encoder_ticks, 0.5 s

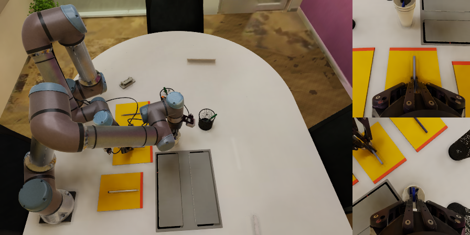R joints 107 -61 91 -120 -89 54, 575 42 80, 0 0 -100, 59 81 0, 9. L joints 23 -84 141 -153 -77 -247, 328 7 19, 24 1 -97, 2 -100 0, 7. Camera 547 -559 1142, 3 56 -83, 100 -6 0
3268,1360,3086,677,1031,2663,9,2309,1090,3657,307,1177,-760,7

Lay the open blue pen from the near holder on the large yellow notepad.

3268,1360,3086,677,1031,2663,26,2309,1089,3654,312,1178,-760,28
